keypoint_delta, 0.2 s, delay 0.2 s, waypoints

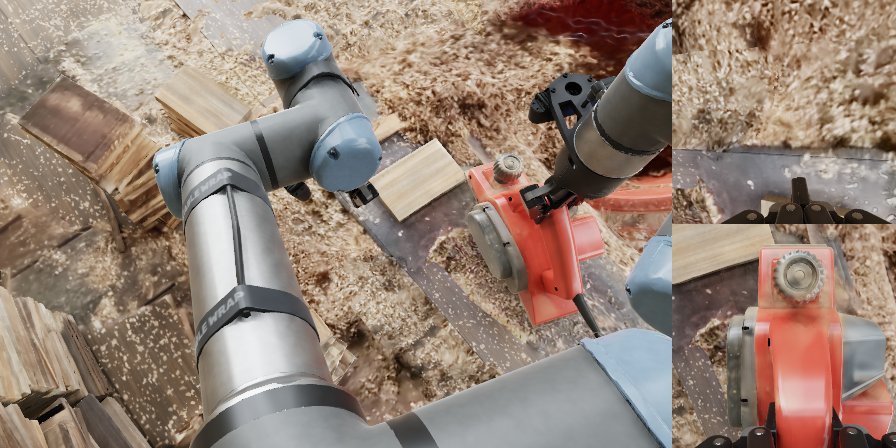R 288 645 273, 1 100 -2, 95 0 31, 33. L 33 745 335, 26 95 -16, -52 27 81, 0. Camera 811, 0 93 37, 100 0 0

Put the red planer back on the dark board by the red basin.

R526501482528499515466500493 L501500501498500498498500498
